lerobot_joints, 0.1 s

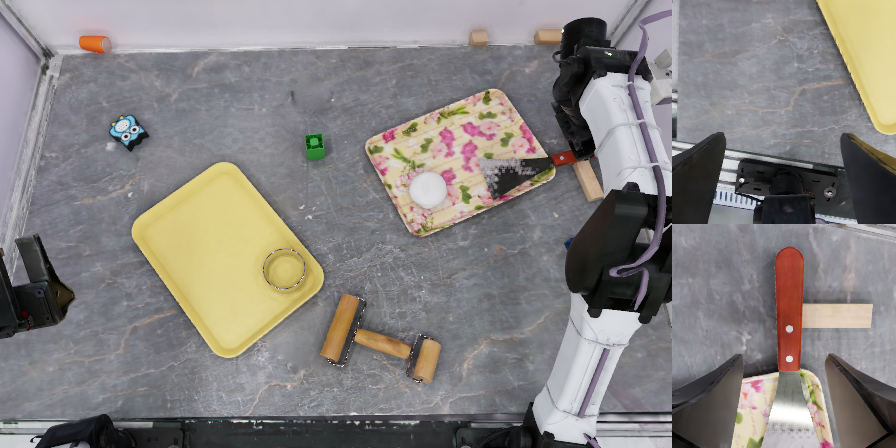R joints -8 134 120 -60 37 64, 491 -447 87, 14 -62 -77, -98 -22 0, 61. L joints 12 54 70 -72 1 2, 189 344 237, 54 10 -84, 18 -98 0, 84. Camera 64 -39 817, 35 2 -94, 0 -100 -2
{"right_j1.pos": -7.8, "right_j2.pos": 134.0, "right_j3.pos": 120.3, "right_j4.pos": -60.3, "right_j5.pos": 36.9, "right_j6.pos": 64.3, "right_grip.pos": 72, "left_j1.pos": 12.4, "left_j2.pos": 54.5, "left_j3.pos": 70.3, "left_j4.pos": -72.2, "left_j5.pos": 1.3, "left_j6.pos": 1.7, "left_grip.pos": 100}

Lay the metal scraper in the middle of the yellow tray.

{"right_j1.pos": -8.0, "right_j2.pos": 134.3, "right_j3.pos": 120.6, "right_j4.pos": -61.3, "right_j5.pos": 37.2, "right_j6.pos": 64.5, "right_grip.pos": 71, "left_j1.pos": 12.5, "left_j2.pos": 54.4, "left_j3.pos": 71.2, "left_j4.pos": -72.0, "left_j5.pos": 1.7, "left_j6.pos": 1.4, "left_grip.pos": 100}
